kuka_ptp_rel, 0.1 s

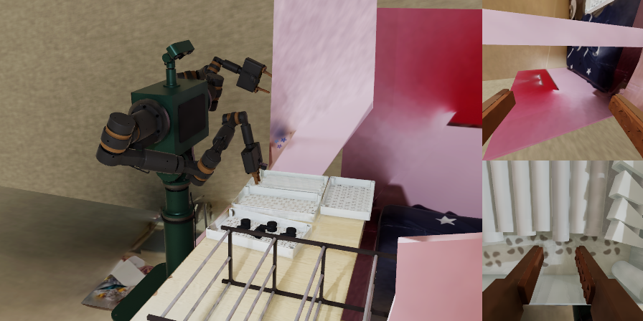R joints 153 -133 13 57 43 -103 -93, 315 135 31, 22 2 -98, 7 -100 -1, 25. L joints 16 -42 73 152 51 63 34, 254 497 373, 94 1 -35, -35 2 -94, 72. Camera 897 -1678 814, -32 88 -34, 94 34 0

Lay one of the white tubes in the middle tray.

R: PTP_REL {A1 -0.56, A2 0.31, A3 -0.22, A4 -0.26, A5 -0.43, A6 0.69, A7 -0.42}
R: GRIP(24.0)
L: GRIP(71.1)
